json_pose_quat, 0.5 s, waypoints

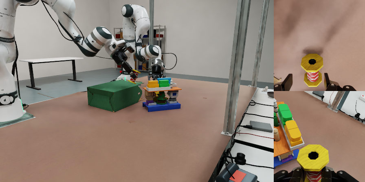R 475 -31 214, 68 7 -73, 38 -89 27, 29. L 391 377 68, 31 -44 -84, 82 57 0, 62. Camera 1120 -907 397, -57 79 -24, 81 58 0
{"right": {"position": [0.475, -0.031, 0.214], "rotation": [0.055, 0.901, 0.231, 0.363], "gripper": 0.029}, "left": {"position": [0.391, 0.377, 0.068], "rotation": [0.248, 0.443, 0.851, -0.132], "gripper": 0.062}}

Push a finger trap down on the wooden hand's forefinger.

{"right": {"position": [0.505, 0.052, 0.257], "rotation": [-0.013, 0.875, 0.140, 0.463], "gripper": 0.000}, "left": {"position": [0.398, 0.375, 0.072], "rotation": [0.260, 0.436, 0.852, -0.132]}}
